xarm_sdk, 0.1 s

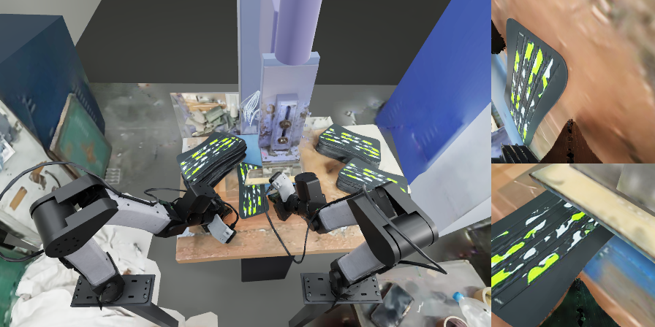R 271 -135 13, 53 58 -62, 73 -69 -2, 0. L 228 2 15, 43 -60 -68, -41 55 -73, 0. Camera -176 -43 853, 57 -1 -82, -1 -100 0
right.set_servo_cartesian([271.4, -134.8, 13.3, -177.8, -51.5, 44.8])
right.set_gripper_position(0)
left.set_servo_cartesian([228.2, 1.7, 15.5, -132.9, -0.6, -144.0])
left.set_gripper_position(0)

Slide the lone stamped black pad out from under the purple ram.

right.set_servo_cartesian([271.1, -143.6, 4.1, -177.7, -49.6, 40.7])
left.set_servo_cartesian([241.8, -4.1, 22.6, -129.2, 0.2, -147.1])
